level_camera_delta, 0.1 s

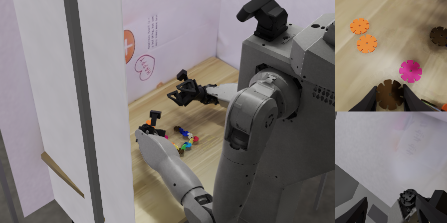R 26 1331 1667, -73 -47 -49, -58 81 10, 59. L -49 1520 1602, 15 72 68, 98 0 -22, 31. Camera 1542, 0 65 76, 100 0 0

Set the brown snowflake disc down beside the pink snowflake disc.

R500500500500500500501 L501506501500501500496
